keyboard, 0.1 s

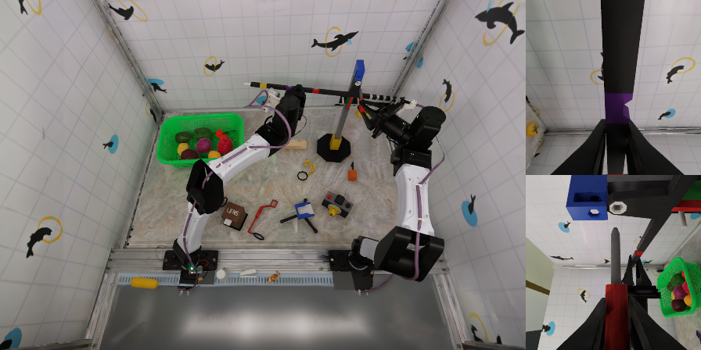R 278 544 544, -64 0 77, 0 100 0, 16. L 101 590 676, 27 1 96, 3 -100 0, 14. Camera 945, -3 87 50, 100 4 0

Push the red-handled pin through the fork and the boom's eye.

R> x16 L> d1 f1 x14
